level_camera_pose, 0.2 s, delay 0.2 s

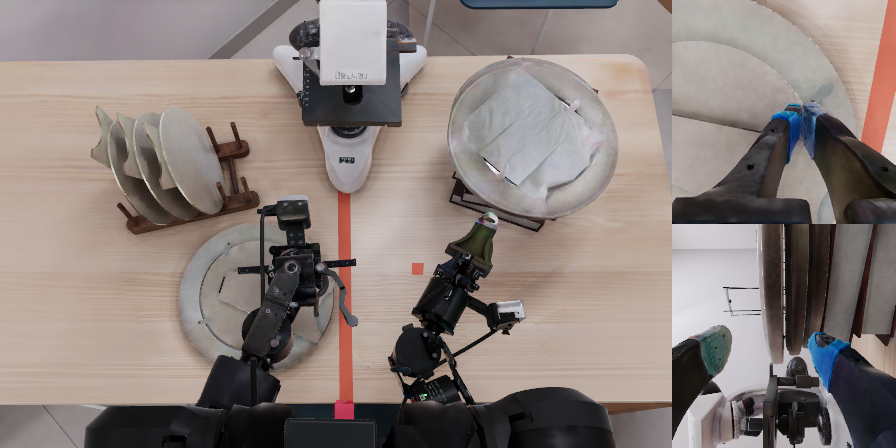R 193 834 296, 50 -1 86, 0 100 1, 51. L -67 952 286, -4 92 40, 100 1 8, 0. Camera 998, -1 94 34, 100 1 0
R548709324550499586500600501051 L483738321496592540600501508000

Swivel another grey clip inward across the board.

L491741321502593537600499498000
